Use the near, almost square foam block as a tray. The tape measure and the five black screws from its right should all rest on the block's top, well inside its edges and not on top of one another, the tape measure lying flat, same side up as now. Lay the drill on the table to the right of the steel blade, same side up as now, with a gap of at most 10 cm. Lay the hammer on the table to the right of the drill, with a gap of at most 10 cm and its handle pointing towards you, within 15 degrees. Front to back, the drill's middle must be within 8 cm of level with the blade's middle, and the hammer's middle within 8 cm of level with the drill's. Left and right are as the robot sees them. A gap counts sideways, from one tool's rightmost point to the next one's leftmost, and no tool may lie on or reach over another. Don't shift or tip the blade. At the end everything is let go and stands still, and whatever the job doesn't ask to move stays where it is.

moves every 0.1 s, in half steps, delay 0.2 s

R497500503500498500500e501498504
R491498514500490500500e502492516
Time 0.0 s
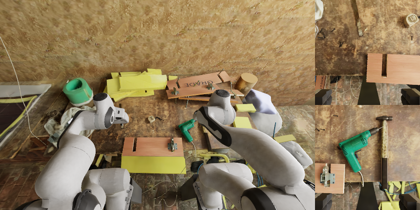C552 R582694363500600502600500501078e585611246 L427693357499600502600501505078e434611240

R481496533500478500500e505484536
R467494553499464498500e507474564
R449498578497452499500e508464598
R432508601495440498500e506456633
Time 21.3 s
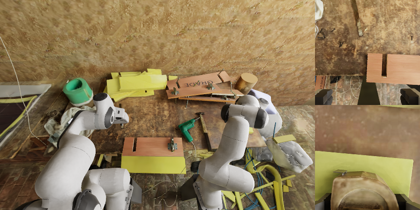C552 R699763404499600499600501501059e616650347 L427693357499600502600501504078e434611240

hold
hold
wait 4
R499500498500500500518
R499500498500500500518
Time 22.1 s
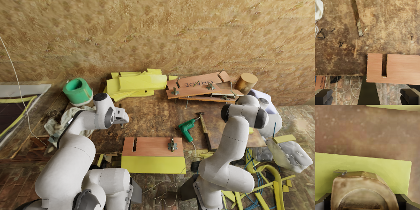C552 R699763405500600500600500501059e616650347 L427693357499600502600501504078e434611240

R499500498500500500513
hold
hold
hold
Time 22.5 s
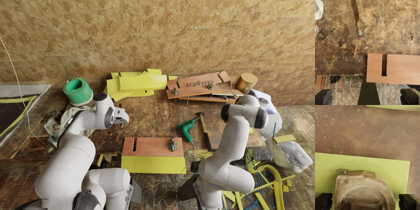C552 R699763405500600500600500501076e616650347 L427693357499600502600501504078e434611240

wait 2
R499492498
R499484498
R499474498
R499466498
R492442497
R483420494
R453416490
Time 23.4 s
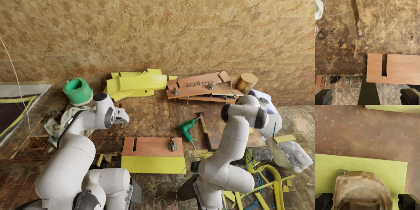C552 R700761406500600501600500501076e615649346 L427693357499600502600501504078e434611240

R423420485
R394442476494500500500
R379460470492500501500
R405474466491502499500
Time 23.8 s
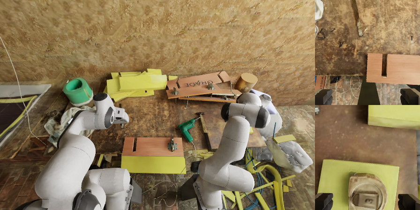C552 R695752408499600503600501502076e612644345 L427693357499600502600501504078e434611240

R409480464493502498500
R410484462494502496500
R431484465494502496500
R419482467494502496495
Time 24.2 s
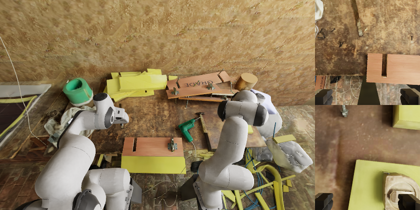C552 R682751407498600502600502502076e604637343 L427693357499600502600501504078e434611240

R411480468497502497495
R426480469497502497491
R417482468497500497491
R410482466497500497495
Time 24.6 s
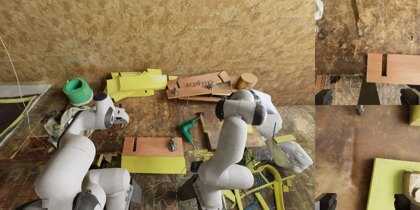C552 R671751406498600501600502503060e599633341 L427693357499600502600501504078e434611240

R428482468496502495491
R417482468494502496491
R409482469495500498491
R426482471497500497491
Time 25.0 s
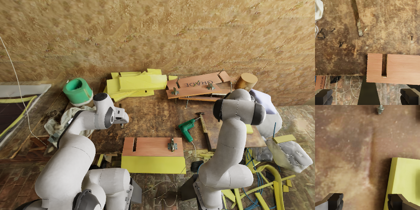C552 R661751405498600501600502503043e594629339 L427693357499600502600501504078e434611240

R419482469497500497491
R412482465497500497495
R429482467497500497494
R419482467497500497492
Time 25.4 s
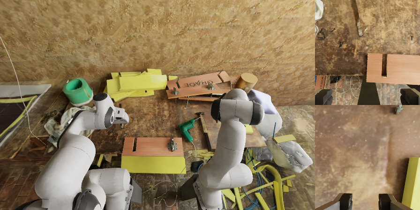C552 R650751405498600500600502503024e590626337 L427693357499600502600501504078e434611240

R412482467499500496508
R430484469
R421484466
R412484467
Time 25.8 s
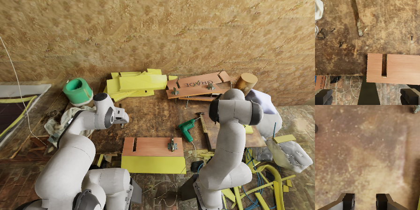C552 R641751404499600501600501504024e586624334 L427693357499600502600501504078e434611240

R429484467
R421484468
R414484467
R432484468
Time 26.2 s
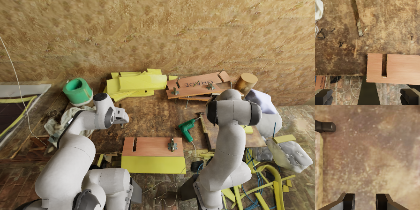C552 R631751403499600500600501504024e583622332 L427693357499600502600501504078e434611240

R421484468
R414484467497498499500
R432484468
R423484467
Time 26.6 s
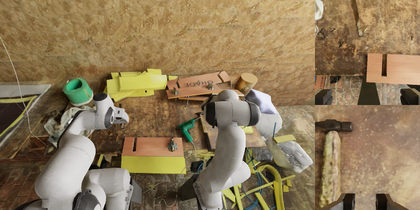C552 R621751403499600500600501504024e579620329 L427693357499600502600501504078e434611240

R417486468
R434486468
R423486467
R417486468
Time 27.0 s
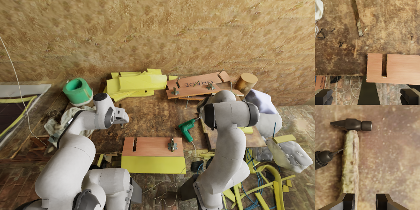C552 R610750402499600499600501505024e576618327 L427693357499600502600501504078e434611240

R435486469
R424486469
R417488468501498497500
R434488468
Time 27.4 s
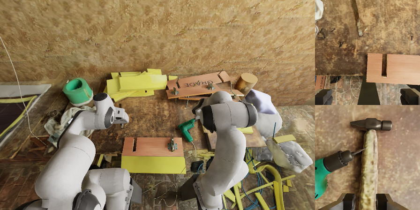C552 R599750401499600499600501505024e573617324 L427693357499600502600501504078e434611240

R423488467
R416488466
R432488468
R424488469
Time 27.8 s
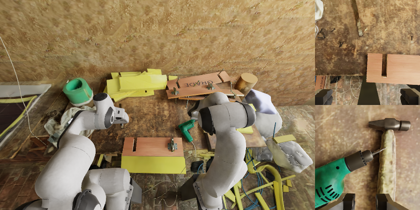C552 R591750400500600500600500505024e570616323 L427693357499600502600501504078e434611240

R417488468500498500500
R435488469
R426488469
R419488467
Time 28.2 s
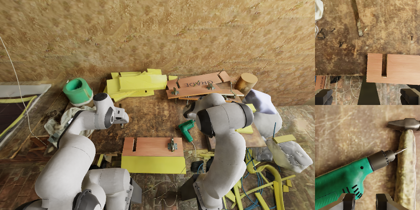C552 R580750400499600499600501506024e567616321 L427693357499600502600501504078e434611240

R436488469
R425488467
R419490467499498498500
R436490469
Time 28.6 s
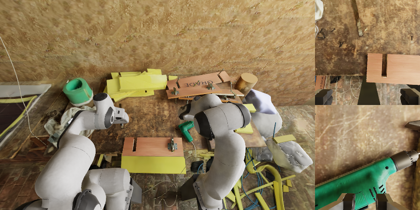C552 R570750399499600499600501506024e564616319 L427693357499600502600501504078e434611240

R428488470
R423488472
R439488476
R429488476502498499500
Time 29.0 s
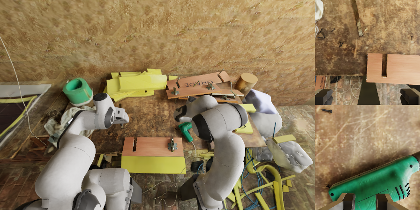C552 R558750397499600499600501506024e561616317 L427693357499600502600501504078e434611240

R421490479
R437490481
R429494482
R423498483501498497500
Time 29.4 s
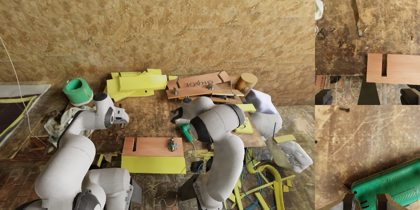C552 R549750396499600499600501507024e559616316 L427693357499600502600501504078e434611240

R441500486
R432506485
R427512488
R443514490
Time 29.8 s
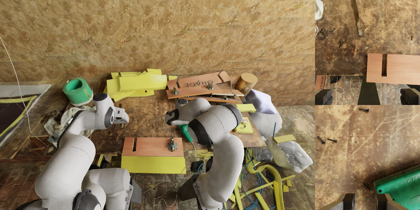C552 R539749394497600500600503508024e556616315 L427693357499600502600501504078e434611240

R434522489498498494500
R425528490498498494500
R441524493498500494500
R433528492498500494500
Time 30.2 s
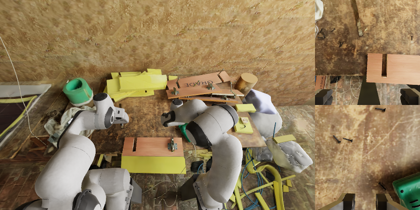C552 R530750393497600500600503509024e553617315 L427693357499600502600501504078e434611240

R424530491498500494500
R439524491
R430526491
R423528489
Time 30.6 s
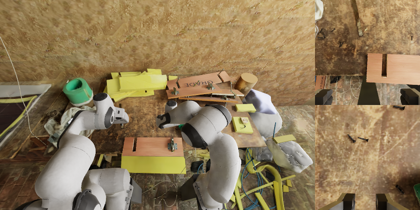C552 R519753393498600501599502511024e548621315 L427693357499600502600501504078e434611240

R438522490
R429526489
R421528490
R439522491
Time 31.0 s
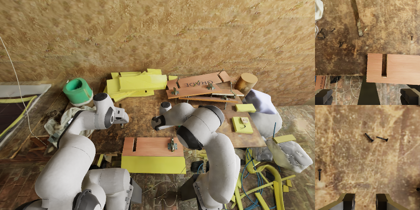C552 R510755392499600501599501511024e544623316 L427693357499600502600501504078e434611240

R434524491
R439524491
R439522491
R452518493
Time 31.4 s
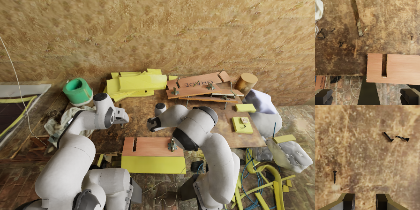C552 R501758392499600500599501511024e539627316 L427693357499600502600501504078e434611240

R458516492
R463514493
R464514490499502496500
R466512490
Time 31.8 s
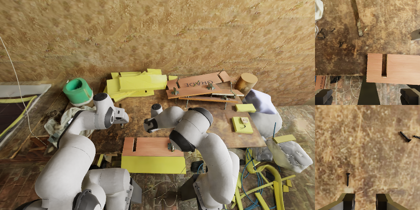C552 R495760391499600500599501511024e536629316 L427693357499600502600501504078e434611240

R469512491
R473512491
R473510491
R475510490
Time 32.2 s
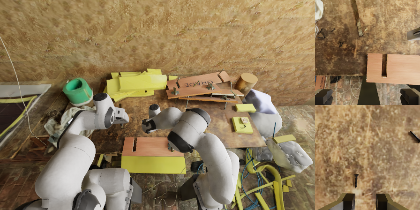C552 R491761391499600500599501512024e534631316 L427693357499600502600501504078e434611240

R477508492
R484508491
R488506492
R492506490
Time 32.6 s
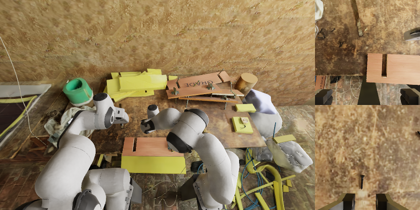C552 R489761391499600500599501512024e533632316 L427693357499600502600501504078e434611240

R492504490
R492504490
R493504492
R497502497
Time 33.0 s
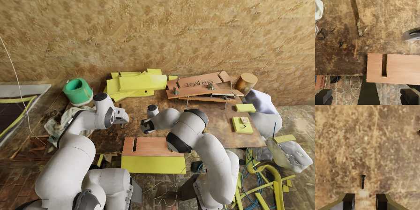C552 R488762390499600500599501511024e532633316 L427693357499600502600501504078e434611240

hold
R504500505
R504498505
hold
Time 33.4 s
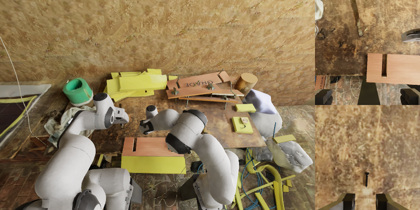C552 R488762390500600500599500510024e532633316 L427693357499600502600501504078e434611240

hold
hold
hold
R498512511500502500500
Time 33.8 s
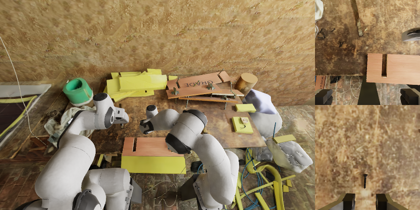C552 R488762390500600500600500510024e531634316 L427693357499600502600501504078e434611240

R497520520500506500500
R497522525498506501500
R497528525498508501500
R498528522499508503500
R499526520499506503500
R499524515
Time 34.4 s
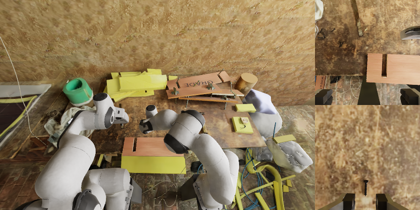C552 R487765393501600500600499507024e530636317 L427693357499600502600501504078e434611240

R498522511
R497516510
R497516508
R498514505
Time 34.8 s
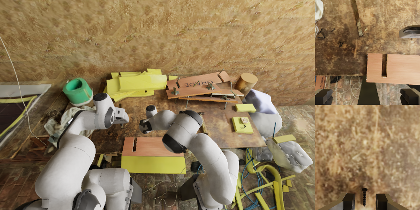C552 R488768394502600500600498506024e528639319 L427693357499600502600501504078e434611240

R498514505
R498514505
R496510506
R496508506500502506500
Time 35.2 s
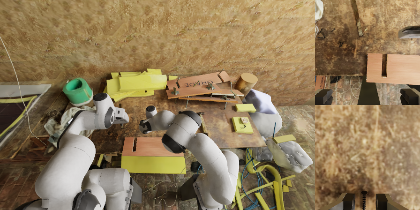C552 R488770394502600499600498506024e528640319 L427693357499600502600501504078e434611240

R496506506500502506500
R496504506500502506500
R498504505
R498504507
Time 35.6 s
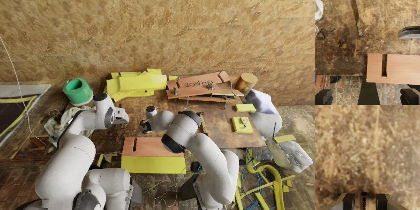C552 R487770394502600499600498505024e528640320 L427693357499600502600501504078e434611240

R500502504
hold
hold
hold
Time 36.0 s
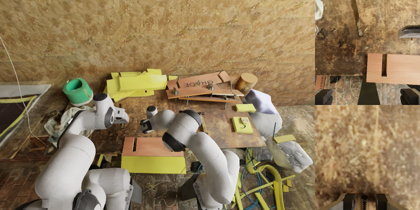C552 R487771395500600499600500504024e529640321 L427693357499600502600501504078e434611240

hold
R500502500
R502504499
R502504499
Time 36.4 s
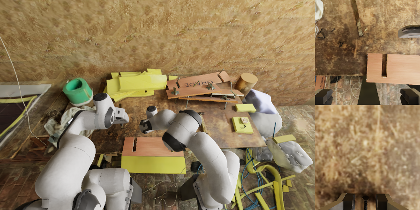C552 R487771395499600499600501505024e529641321 L427693357499600502600501504078e434611240

R502504499
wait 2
R500502500502500499495
R500500500502500499495
R500500500500500500495
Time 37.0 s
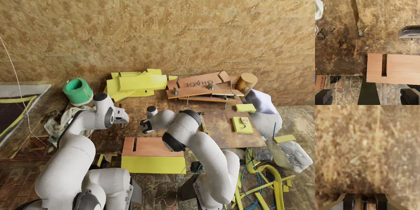C552 R487771395499600499600501505019e528641321 L427693357499600502600501504078e434611240

R499500498499500498495
R499500498499500498495
R499500498499500498495
R499500498499500498495
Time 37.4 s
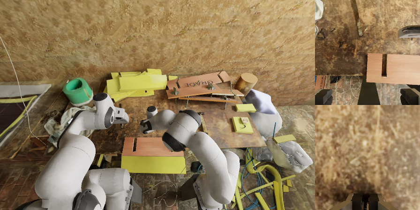C552 R487772395499600500600501505009e528641321 L427693357499600502600501504078e434611240

R499500498499500498495
R499500498499500498495
R500500500499500498495
R502480499499500498508
R503460501
